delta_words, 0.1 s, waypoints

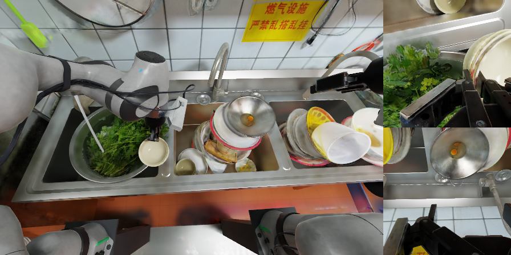R 384 303 302, -5 86 51, -100 -1 -7, 88. L -126 567 275, -11 98 -15, -10 -16 -98, 11. Camera 937, 3 87 50, 100 -3 0

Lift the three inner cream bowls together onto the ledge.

L left 53 up 25 near 8 tipnear 1 cw 5 tipright 2 close 11
